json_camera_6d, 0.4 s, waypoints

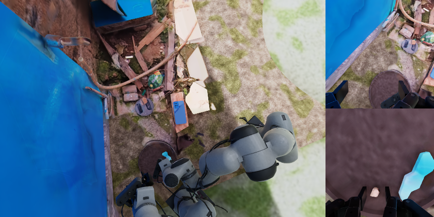R 42 405 1292, 0 13 99, 30 -94 13, 37. L -128 331 891, -31 -24 92, 73 -68 7, 88. Camera 1429, 0 -13 -99
{"right": {"position": [0.042, 0.405, 1.292], "rotation": [-0.953, -0.302, 0.037, 0.304, -0.944, 0.130], "gripper": 0.037}, "left": {"position": [-0.128, 0.331, 0.891], "rotation": [-0.615, -0.689, -0.384, 0.726, -0.684, 0.065], "gripper": 0.088}}

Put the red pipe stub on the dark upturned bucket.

{"right": {"position": [0.039, 0.373, 1.251], "rotation": [-0.962, -0.272, 0.025, 0.273, -0.952, 0.135], "gripper": 0.036}, "left": {"position": [-0.128, 0.331, 0.891], "rotation": [-0.615, -0.689, -0.384, 0.726, -0.684, 0.065], "gripper": 0.088}}
